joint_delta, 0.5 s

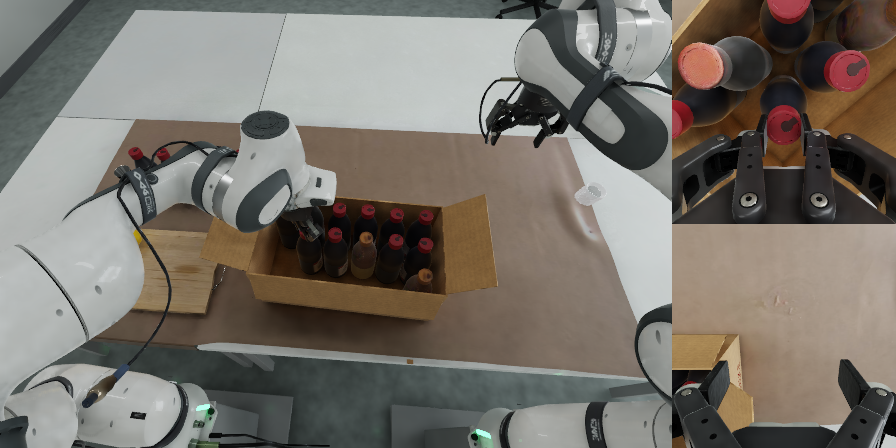R joints 3 -2 3 -95 -1 94 9, 550 -347 332, 0 -1 -100, -4 -100 1, 88. L joints -8 -20 -31 -132 -13 120 17, 377 105 198, 6 -6 -100, -72 -69 0, 32. Camera -7 -3 871, 52 5 -85, 7 -100 -1

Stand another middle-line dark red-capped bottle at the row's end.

L502463523580502382504468
